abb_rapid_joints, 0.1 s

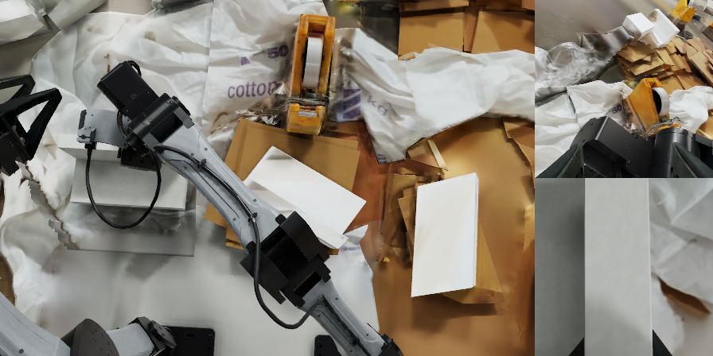R joints 46 142 134 -63 -20 -39, 344 253 107, -2 47 -88, 100 -1 -2, 22. L joints 41 94 120 -86 65 34, 330 276 432, 76 -54 -37, -42 -83 36, 48. Camera 148 2 983, 17 1 -98, 5 -100 0
T_ROB_R: MoveAbsJ [46.1,141.5,134.4,-62.6,-19.9,-39.2], vmax, fine, tool0;
T_ROB_R: g_MoveTo 22.5;
T_ROB_L: MoveAbsJ [40.9,94.1,120.3,-85.6,64.7,33.5], vmax, fine, tool0;
T_ROB_L: g_MoveTo 47.6;

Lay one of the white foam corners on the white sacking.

T_ROB_R: MoveAbsJ [46.3,141.8,135.1,-62.8,-19.9,-39.2], vmax, fine, tool0;
T_ROB_R: g_MoveTo 17.0;
T_ROB_L: MoveAbsJ [40.9,94.5,120.2,-85.9,64.6,33.4], vmax, fine, tool0;
T_ROB_L: g_MoveTo 48.0;
